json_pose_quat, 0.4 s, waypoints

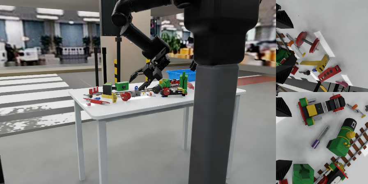R 337 -156 169, 32 30 -90, 79 -61 8, 83. L 348 277 94, 52 52 -67, 12 74 67, 72. Camera -729 828 344, 86 -46 -23, -47 -88 0
{"right": {"position": [0.337, -0.156, 0.169], "rotation": [0.064, -0.870, -0.439, -0.215], "gripper": 0.083}, "left": {"position": [0.348, 0.277, 0.094], "rotation": [0.234, 0.154, 0.902, 0.329], "gripper": 0.072}}

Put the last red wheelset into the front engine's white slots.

{"left": {"position": [0.341, 0.278, 0.078], "rotation": [0.309, -0.049, 0.911, 0.270]}}
